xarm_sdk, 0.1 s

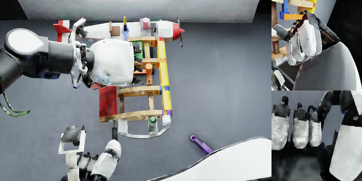R 344 102 96, 57 -76 -31, 5 -35 94, 14, tips 38 91 68, 40 52 73, 25 72 4, 40 72 -9, 54 69 -26. L 497 107 118, -24 -5 -97, 6 -100 3, 13, tips 31 -88 67, 31 -50 67, 17 -69 6, 31 -69 -8, 46 -70 -20. Camera 169 52 745, 44 0 -90, 0 -100 0
right.set_servo_cartesian([344.0, 102.2, 95.7, 108.5, -9.3, 33.8])
right.set_gripper_position(121)
right.move_thumb(38.3, 91.2, 67.6)
right.move_index(40.2, 52.1, 73.5)
right.move_middle(25.1, 72.4, 4.1)
right.move_ring(39.5, 72.3, -8.6)
right.move_little(54.5, 68.8, -25.6)
left.set_servo_cartesian([497.2, 106.7, 118.4, 178.0, 14.0, 2.9])
left.set_gripper_position(112)
left.move_thumb(31.3, -87.5, 66.6)
left.move_index(30.7, -49.9, 67.0)
left.move_middle(17.4, -68.8, 5.9)
left.move_ring(31.5, -69.0, -7.6)
left.move_little(45.9, -69.7, -20.4)

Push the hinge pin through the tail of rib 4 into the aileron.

right.set_servo_cartesian([346.7, 102.2, 95.7, 108.7, -9.4, 33.8])
right.set_gripper_position(0)
right.move_thumb(38.3, 91.5, 67.6)
right.move_index(40.2, 52.0, 73.5)
left.set_servo_cartesian([497.2, 106.6, 118.3, 178.0, 14.0, 2.9])
left.set_gripper_position(0)
left.move_index(30.7, -50.0, 66.9)
